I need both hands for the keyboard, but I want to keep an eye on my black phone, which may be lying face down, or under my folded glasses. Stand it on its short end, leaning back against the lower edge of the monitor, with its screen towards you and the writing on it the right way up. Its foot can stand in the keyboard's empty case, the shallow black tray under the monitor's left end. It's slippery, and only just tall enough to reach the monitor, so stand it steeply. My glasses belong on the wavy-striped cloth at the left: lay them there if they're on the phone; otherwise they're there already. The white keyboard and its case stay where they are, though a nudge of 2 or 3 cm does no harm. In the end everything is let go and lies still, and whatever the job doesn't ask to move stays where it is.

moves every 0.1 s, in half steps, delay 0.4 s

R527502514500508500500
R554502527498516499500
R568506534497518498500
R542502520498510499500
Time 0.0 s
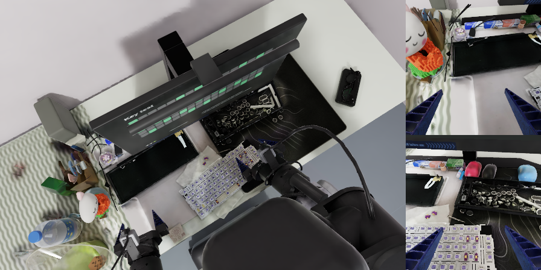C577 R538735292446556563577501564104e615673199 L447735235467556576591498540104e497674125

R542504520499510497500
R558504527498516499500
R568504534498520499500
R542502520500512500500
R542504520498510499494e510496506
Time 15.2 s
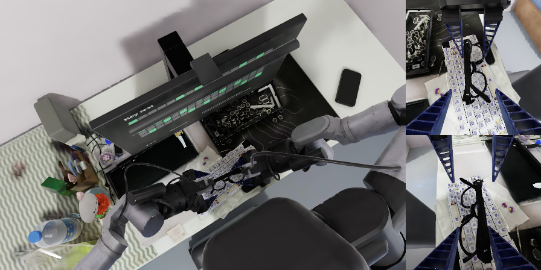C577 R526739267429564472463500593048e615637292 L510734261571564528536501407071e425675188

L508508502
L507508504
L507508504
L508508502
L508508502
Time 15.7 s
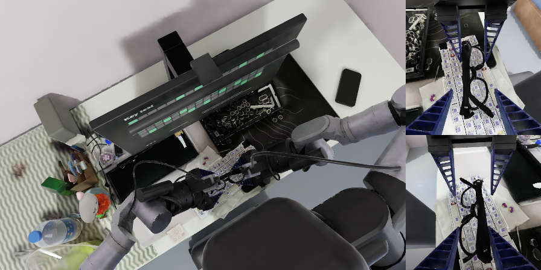C577 R526739267429564472463500593048e615637292 L514738262572564528536500407070e428679190

L506506501
L502502501500498500494
L500500500500498500494
L503500499500500500488
L500500500500500500488
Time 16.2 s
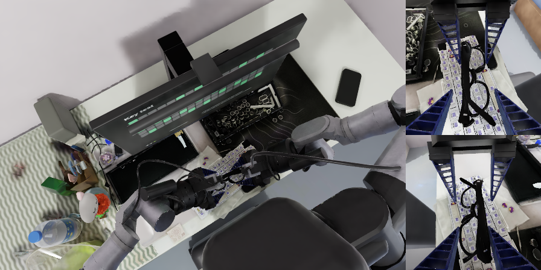C577 R526739267429564472463500593048e615637292 L516739263572564528536500407070e429680191

L500500500500500500488
L500500500500500500488
L499500502500500500488
L499500502500498500488
L499500502500498500494
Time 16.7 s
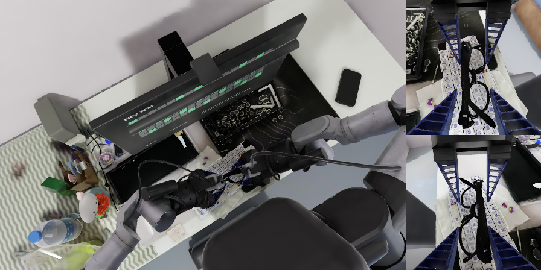C577 R526739267429564472463500593048e615637292 L516739263571564528537500407054e430680191

L499500502502500501494
L499500502500500500494
L499500502500500500504
hold
hold
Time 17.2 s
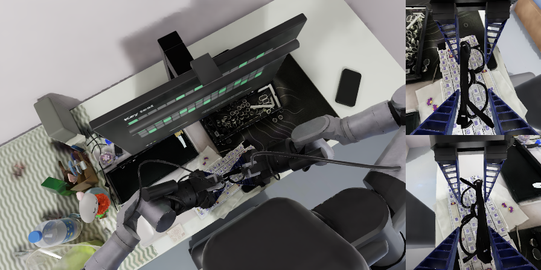C577 R526739267429564472463500593048e615637292 L516740263571564528537500407048e430680191

R500500500500500500522
R500500500500500500522
R500500500500500500513
hold
hold
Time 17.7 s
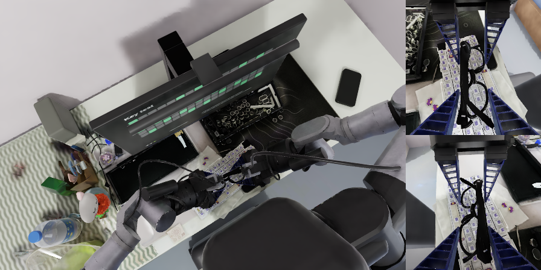C577 R526739267429564472463500593052e615637292 L516740263571564528537500407048e430680191

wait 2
R523480509 L480500491500496500500
R544462517 L463500480500494500500
R552458526 L456502476500494500500
R532472517 L474500485
R534488529500514496500 L476500481500486500500
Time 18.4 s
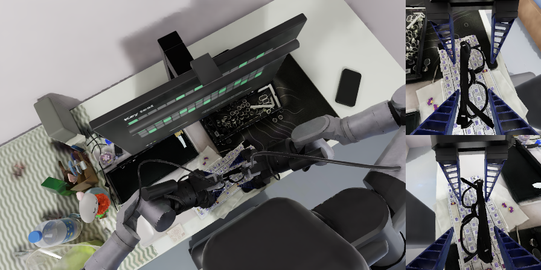C577 R527738267429564471463500593069e616636291 L515740263571564529537500407048e429680190

R544494543499526495500 L471500471501478498500
R543496542499524495500 L475502467498482499500
R544498543500524493506 L475502471498480499500
R551498551502528492506 L471500471501478498500
R547500546500526493500 L474504469500480500500
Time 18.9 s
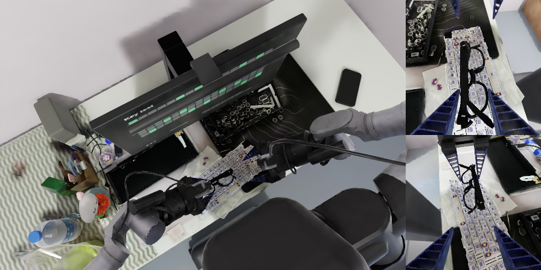C577 R538731273428565476469501595069e622625286 L506740258568564535546501411048e426677180

R546500544500524493500 L475502471500480500500
R551498551500526493500 L473500468499478497500
R548500545500524493500 L473502470498480499500
R547500546501524494505 L473502470500480500500
R552498549500528493505 L470500468501478498500
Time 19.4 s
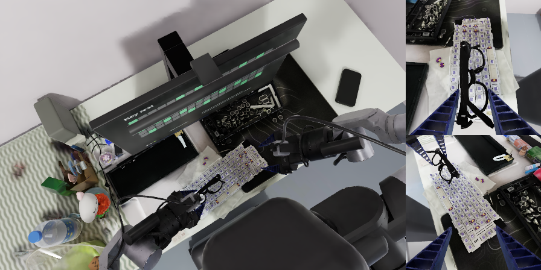C577 R549731284428569492492504600074e626619279 L498741251560565548562501421048e426674164

R548498545500524493500 L473504470498480499500
R546498544500524493500 L472504472500480500500
R554500550501528491500 L469502470501478498500
R549500543501524491500 L473504470498480499500
R551502539500524493506 L472502472498480499500
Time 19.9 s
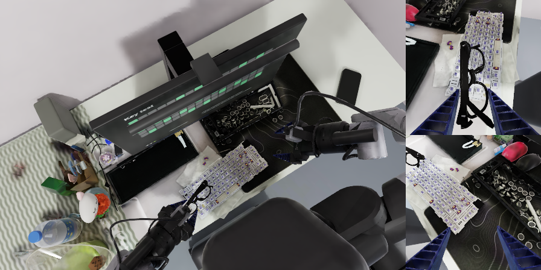C577 R561730296432573508516505599078e627614276 L490742243550564558576500435048e429670148

R557502545500528493506 L469502470501476498500
R553502541500524493500 L472504472500480500500
R551502539500524493500 L472504472498480499500
R559504546500528493500 L467504473500476500500
R551504539500524493500 L471506474498480499500
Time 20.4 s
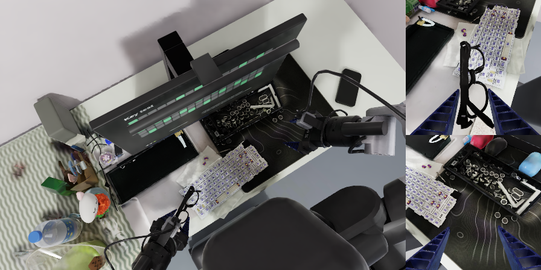C577 R573730307440577522539504592082e628610274 L482742236538564567587501451048e437665135

R552504538500526493505 L470506473499480497500
R558504544500530493505 L461506472500474500500
R549502536500522493500 L470508473500480500500
R545502534498526496500 L467508473500478500500
R553504541495536497500 L455510466498472499500
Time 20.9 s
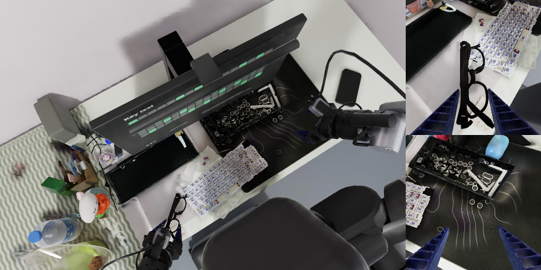C577 R586731316451581534559502581085e628609273 L474743230525564573595500468048e447661125

R559506542493536496500 L452512460498468499500
R556506543494536499500 L449512461499468502500
R560508540495536497506 L448514462500468500500
R561510538495536497506 L448514462498468499500
R561510538494538499505 L448514462498468499500
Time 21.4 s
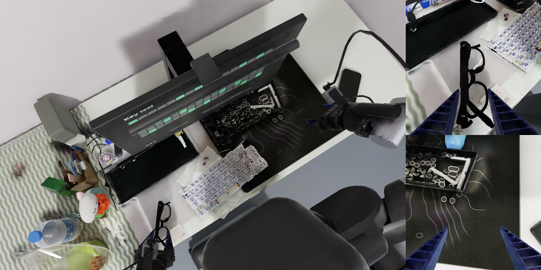C577 R600733325466584542580502560088e628609273 L464745223507564577600500491048e459658117

R562510537492538498500 L450512463500468500500
R560512536496538495500 L450514463500468500500
R535506523499520497500 L472508476500482500500
R510500511 L492502493
R500498504
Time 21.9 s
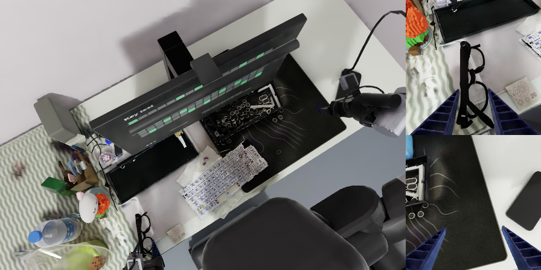C577 R616736335483587546596504528095e627612275 L450748213485564575598500520048e474657114

R500498504
hold
hold
hold
hold
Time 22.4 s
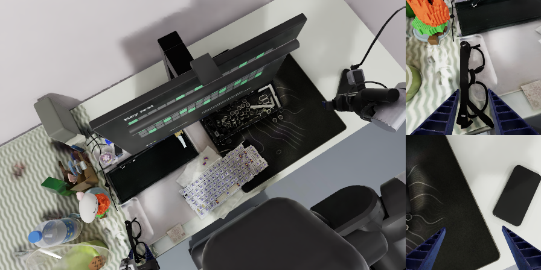C577 R621737338490588547599502516095e627614276 L446750210477564573595500530048e480658114

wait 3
R515502506495514497500 L486510489498496499500
R530506513490528497500 L470518480498492499500
R527506521489530498500 L465520477500492500500
R529506522489530498500 L465518477500492500500
R540506531494530499505 L467518478499492502500
R548508533498526499505 L469516482499494502500
R543506525498520499500 L478512487500494500500
R535506519498516499500 L490508494
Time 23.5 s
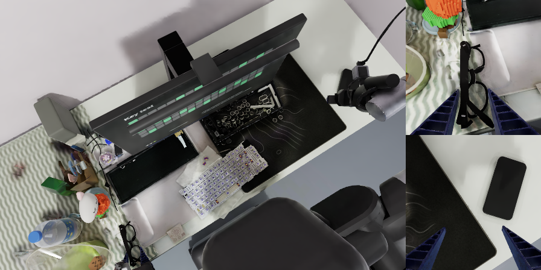C577 R627739340501591541600500496095e627617278 L440753206473565571593500536048e479659114

R531506518500512500500 L498506499
R527506514500510500500 L502506501
R523504512500510500500 L502506501
R515502509500506500500 L502504501
R514502508500504500500
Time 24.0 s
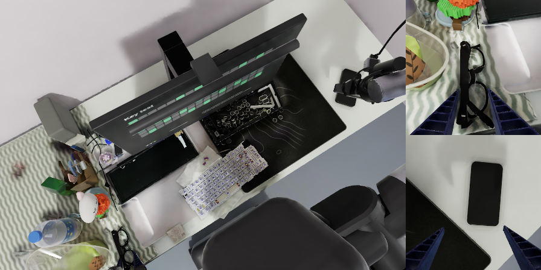C577 R637741346509593537597500477100e626623281 L434756202469565570592501540048e478660115

R510502506500504500500 L502504501
R510502506500506500500 L502504501
R510502506 L503504499
R510502506500504500500 L503504499
R510500503 L503504499
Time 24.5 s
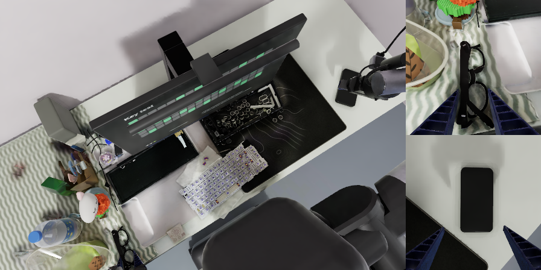C577 R642742348511593536596500470100e626627282 L434757202469565570592500540048e477661115

L504504498
L504504498
L504504498
L504504498
L504504498
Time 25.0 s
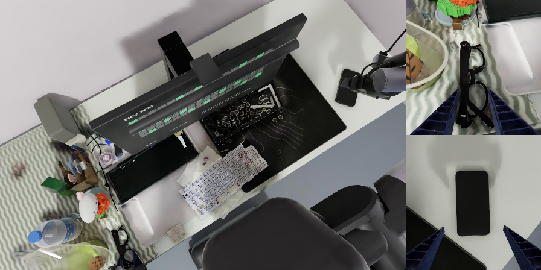C577 R644743350512593535594500467100e625629282 L434758203469564570592500540048e477661115

L505504496
L505504496
L504504498
L504504498
L504504498
L504504498
L504504498
L504504498
R503526511 L504504498498500499519
R505548519 L505504496498500499519
R505538515 L501500498500500500512
R510526515
R507526516
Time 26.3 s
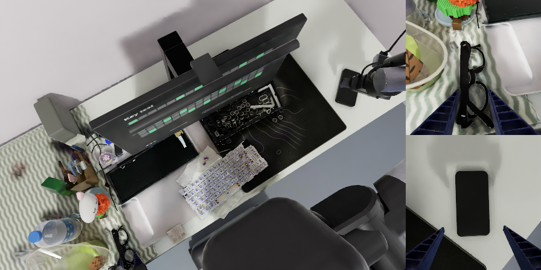C577 R644744350512593535595500467100e625630283 L434758203469564570592501540051e477661115

R505526512
R507518511
R507516509
R505512508
R502506504
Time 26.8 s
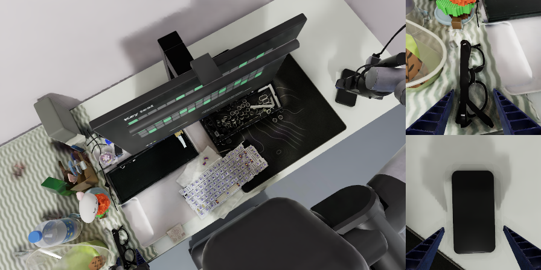C577 R645753354512593535595500468100e622642285 L434758203469564570592500540065e477661116

R501504505
R501508505
R500510507
R500508507
R499504506
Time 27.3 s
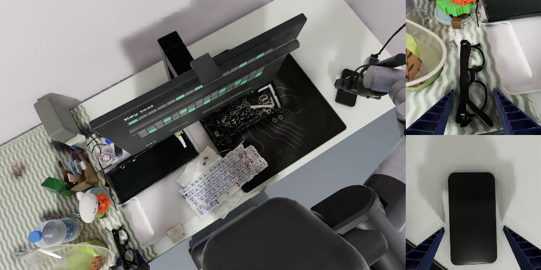C577 R646757355512593535594500467100e620648286 L434758203469564570592500540066e477661115

R500500504501500498460
R497500501500500500460
R498500499500500500460
R501500498500500500460
R501500498498498499460
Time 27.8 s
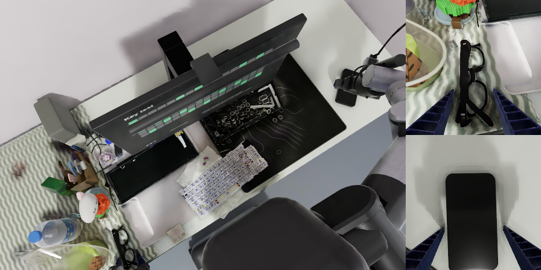C577 R647759356513593535594500467093e618651286 L434758203469564570592500540066e477661115

R501500498498500499460
hold
hold
hold
hold
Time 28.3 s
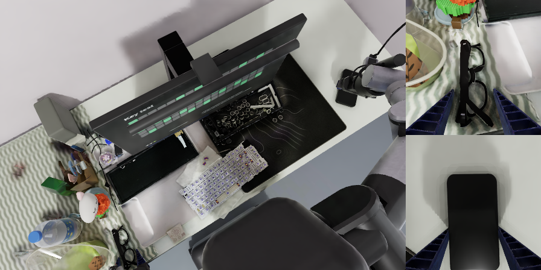C577 R646759356513593535594500467077e618650286 L434758203469564570592500540066e478661115

R490456494496502502490 L504464493
R481412489490506506490 L506428485
R471410490488506509490 L509430505504506500500
R457436482487506511490 L514454520507514500500
R456444481485508510490 L515460525509514501500
R475460492491504507490 L511474516506508501500
R465472489493504508490 L516476521507510500506
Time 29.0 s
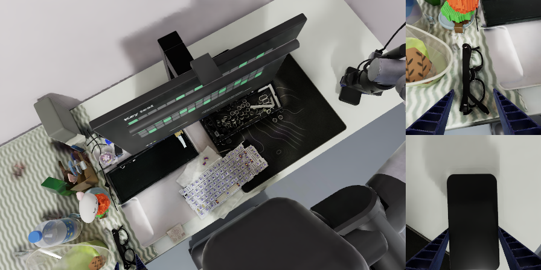C577 R644748354512595529593500463077e621641286 L436750200470565570592500539066e478654113

R452470471486508508490 L520474528509516501506
R443464471485508510490 L522470534509518501500
R463476485491504507490 L515478525507512500500
R462478482491504507490 L517480526509512501500
R449472472488508509490 L524478530509516501500
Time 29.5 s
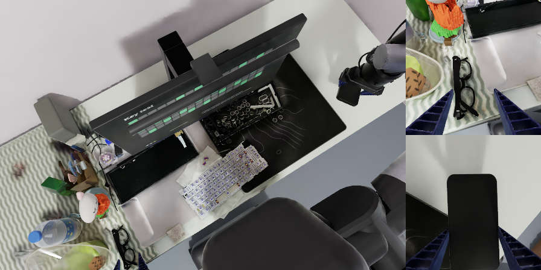C577 R635737348506599516590502457077e623631286 L440743204479562575596499528069e471647112

R442468473487508511490 L525476533509518501500
R462478482491506507490 L516480528507512500500
R462478482491506507490 L517482526507512500506
R449472472488508509490 L526478531509516501506
R438468471487508511490 L528474535510518499500
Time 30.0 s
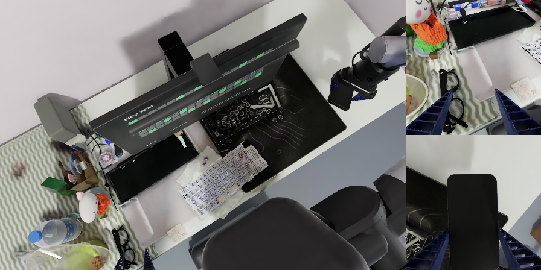C577 R622731340499600504587503450077e623627285 L445739209489558581599498515071e462644113

R462478482491504507490 L517480526507512500500
R462478482491504507490 L517482526509512501500
R450472470488508509490 L526478531509516501500
R439468469487508511490 L526476534509518501500
R463478480491504507490 L520480526507512500500
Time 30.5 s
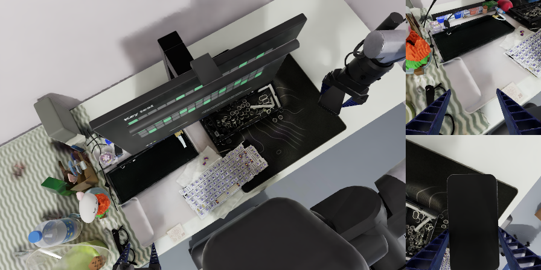C577 R611725332492599493583502444077e623624285 L451735215500555584600497502076e454643115

R460480481491504507490 L520480526507512500506
R448476469488508509490 L526478531510516499506
R439472466487508511490 L528474535510520499500
R464482479491506507490 L517482522507512500500
R461484479491506507490 L518480525507512500500
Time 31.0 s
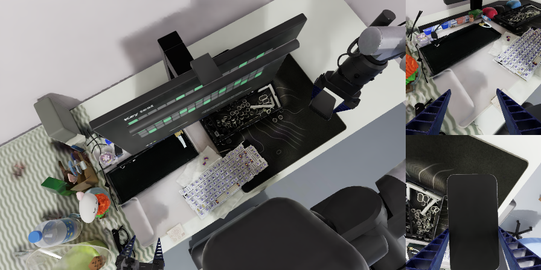C577 R600720325485597483579501439077e622622284 L456732220511551586599497489078e447643118

R448478469486508508490 L527478530509516501500
R439476462484506511490 L530474536512518500500
R459484478490504508490 L521480524508512498500
R460488477490506506490 L519480523507512500506
R447484468486508508490 L525478529507516500506
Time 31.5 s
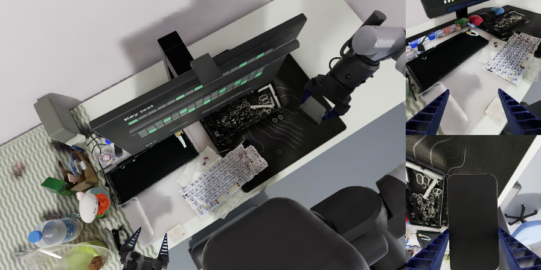C577 R587715317477594473574499433077e622621284 L462728226523546586597498476082e440643123

R437482461484508511490 L529474533510520499500
R460488474490506508490 L521480524507514500500
R460490474490504508490 L519482523502512497500
R447486468486508508490 L528478528500514493500
R438486463485508510490 L532474533500518493500
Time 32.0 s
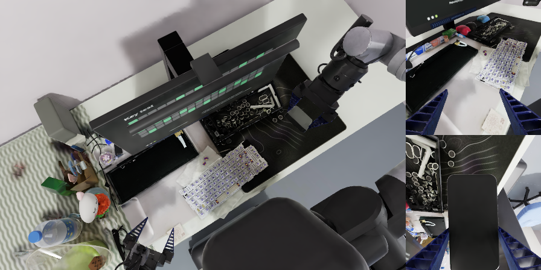C577 R574711309468588464570496428077e622622285 L468724232535542584593499462087e433644129

R460490474490504508490 L523480523500512496500
R460492474490504508490 L522480525500512496506
R445490467486508508490 L530478527498516492506
R436488460485508510490 L532472533500520493500
R460492474490506508490 L522480522500514496500
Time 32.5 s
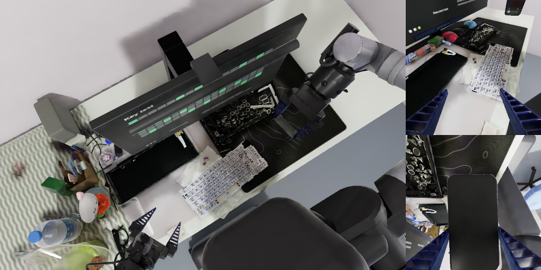C577 R562708301459580456565492425077e622624285 L474721238546541579587495451087e424643139

R461494472489506507490 L520482521500512496500
R445494467486508508490 L529478526498516492500
R436490460484508511490 L530474532501518491500
R460492474490504508490 L520482521502512497500
R461496472490504506490 L523482520500514496506
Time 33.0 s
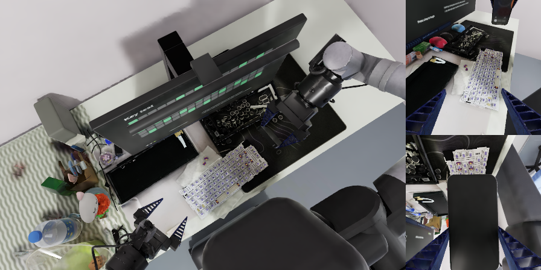C577 R550706293451572451561488422077e622626286 L480717243558540571580489441092e417641150

R445494467486508508490 L531478526498518492506
R438492459484508511490 L533474531500518493500
R460494474490506508490 L523482520500512496500
R460494474489506507490 L521482519499514495500
R445494467486508508490 L528478524498518492500
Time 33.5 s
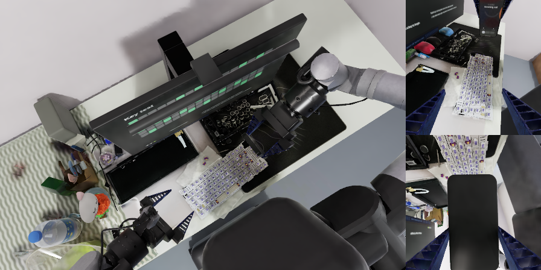C577 R537705285443563447556482419077e621631287 L486713249568538562572482432096e413641162

R442494461485508510490 L530476527500518493500
R460494474490506508490 L522484518499512495500
R467494478491504507490 L520486514500510496506
R466494480491504507490 L520486514499512495506
R468494479491504507490 L518486513499510495500
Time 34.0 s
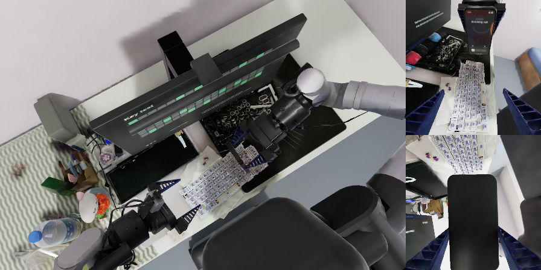C577 R523704277435552444552477418077e620638288 L492709255578535552561476424098e411640174

R475494483492504505490 L514488511499508497500
R480494486494504503490e494506503 L515490506499508497500
R485496491 L510490506501506498500
R488498493497500501490 L510492503501506498500
R488496493496502502490 L510492503501506498500
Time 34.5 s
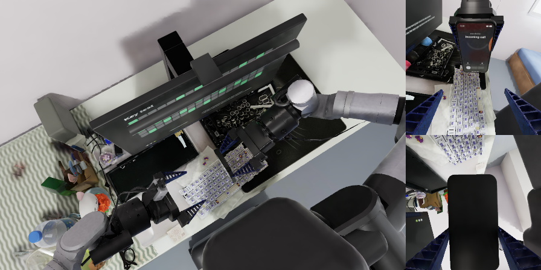C577 R515704271430544443550473418077e618644288 L496707259583533545554472420103e411640183

R490498494 L510492503499504497500
R491498492498502503490 L510492503
R488498493 L511492502499506497500
R491496495 L508492502
R497496498 L504494500
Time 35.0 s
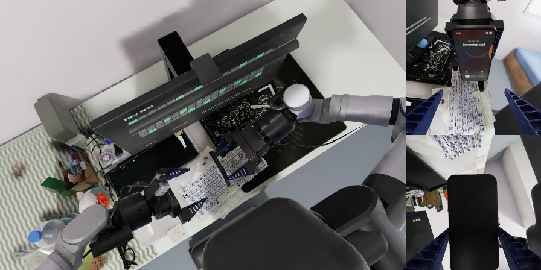C577 R511703269428541443549471418077e617646289 L497706261585532541551472419103e411640187

L505494499
L506494497
L506494497
L506496497
L504496498
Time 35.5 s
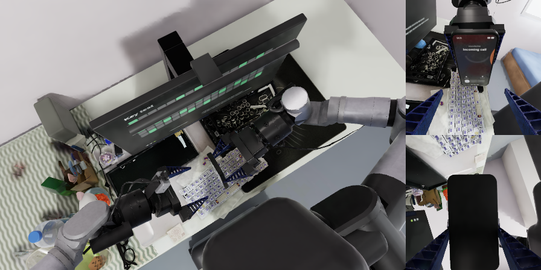C577 R510703268427539444548471417077e617647289 L498705261586532540549470418103e411641189

L504496498
L505496499
L506494497
L506494497
L505496499
L504496498
L504496498
L530504508
L550512518
L544508512
L534504513503500499496
L531506514
L533502508
L526500506
L521500508
L517500507
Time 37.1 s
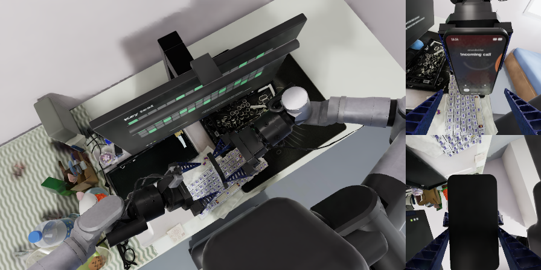C577 R510703268427539444548471417077e617647289 L507708265586532540550471418101e413645194

L511498504
L511496502
L514498504
L516498505
L514498504
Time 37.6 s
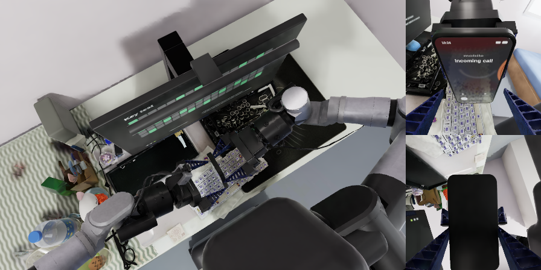C577 R510703268427539444548471417077e617647289 L511710267586532540549471418100e414649198

L510496503
L506494501501502498460
L504494500501502498460
L505494499501502498460
L504494500501502498460
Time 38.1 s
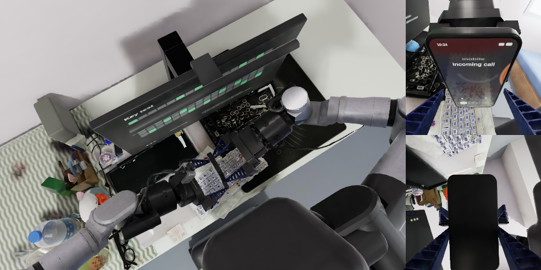C577 R510703268427539444548471417077e617647289 L514711268586532540549471418100e415650199

L504494500501502498460
L504494500501502498460
L505494499
L505494499
L505494499
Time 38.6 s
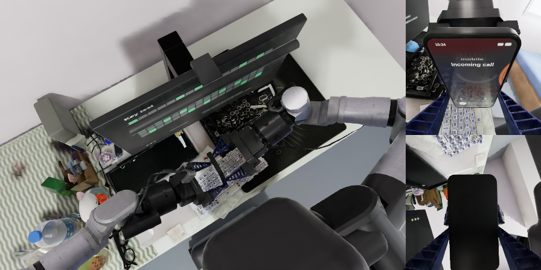C577 R509703268427540444548471417077e617647289 L514711268586532540549471418077e415650200

L505494499
L505494499
L504494500
L503496499
L503496499
L503496499
L503496499
L503496499
L503496499
L503496499
L502496501
L502496501
L502496501
R498500499497500501519 L502496501
R498500499497500501519 L502496501
R501502503500502500515
R501504510 L498504499
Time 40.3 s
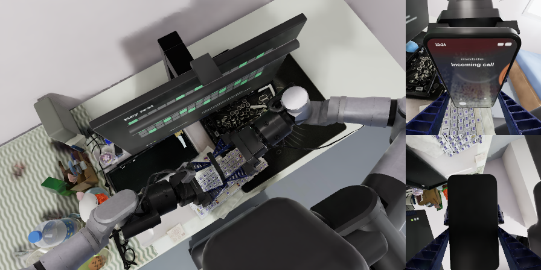C577 R510703268427539444548471417077e617647289 L514711268586531540548471417077e415650200

R500504512 L498504499
R498504511 L498504499
R498504511
R520492528 L481512505497484505490
R543480544 L463524511495468509490
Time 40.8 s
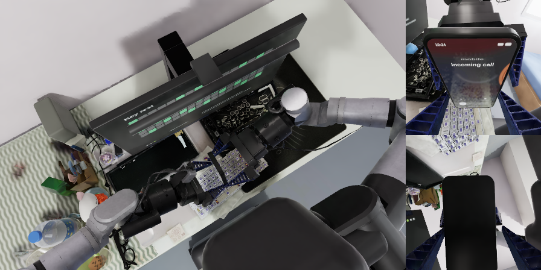C577 R510703267428538442550471418094e617647288 L514710268587531539548471417077e415650199

R531490537 L473518507497478505490
R530490536 L474514505497478505490
R543480544 L462518513498468508490
R551480556 L457524510495464509490
R552478554 L460522509495464509490
R529490538 L478512506498480503490
R507502520e506508494 L478512506498480503490
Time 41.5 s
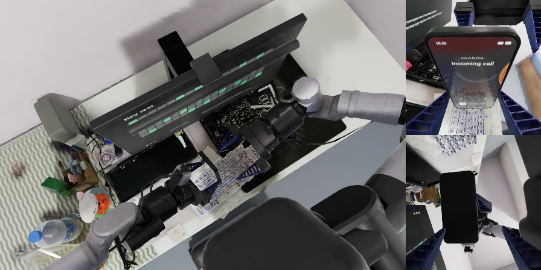C577 R518698273428537442550470419095e620642287 L507714271574537556567473431077e414653191

R501504510e504512493 L464520514498468508490
R500502512 L460524509495464509490
R500502512 L460522509494464506490
R500502512 L461522512496464507490
R498504511 L459522511495464509490
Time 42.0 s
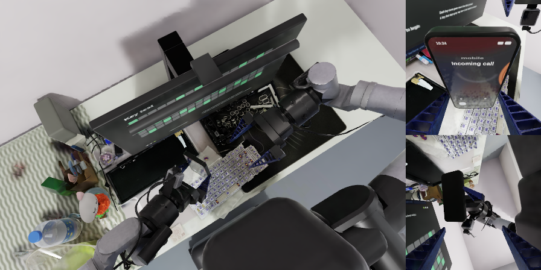C577 R526694279428538442550470418095e622638285 L497720274553544573585477452077e416661181

R499504509 L459522511495464509490
R500502507 L459522511498464508490
R500502507 L459524511496464507490
R500502507 L454528510495464509490
R500502507e503510495 L456524511497464510490
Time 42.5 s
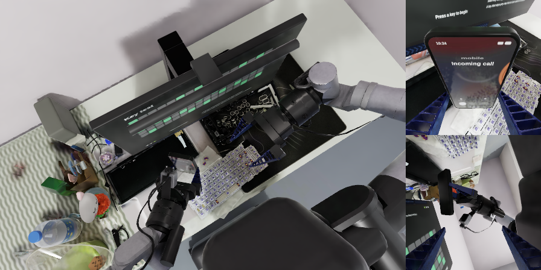C577 R526694280427538443549470418095e623638285 L486726276522551583597483485077e423674176

R500502507e503512495 L455528508495462509490
R499500506 L475516506497478505490
R499502506 L476514505497482505490
R501502505 L468516507496478507490
R501502505 L471516506497478505490
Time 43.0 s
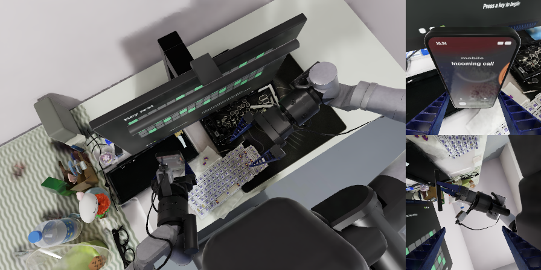C577 R526694280428538443549471418095e623639285 L475733279489554583598491518077e435686176

R500502504 L482508503498486503490
R499502506 L486508501498490503490
R500502507 L485508502500488504490
R500502507 L485508502498488503490
R499502506 L487508502499490502490
